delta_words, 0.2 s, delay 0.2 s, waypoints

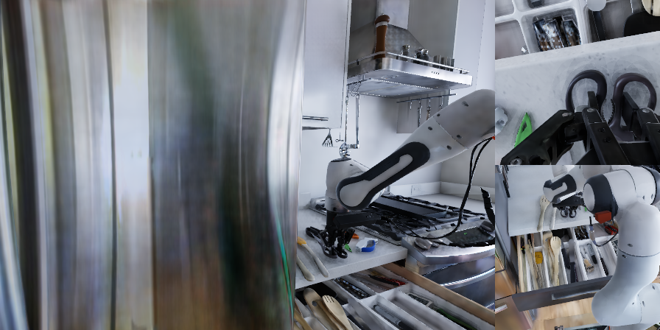R 330 398 840, 5 99 12, -98 7 -21, 29. Camera 427, 0 10 99, 100 -2 0

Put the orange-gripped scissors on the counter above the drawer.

R left 6 down 9 away 5 tipaway 0 close 28
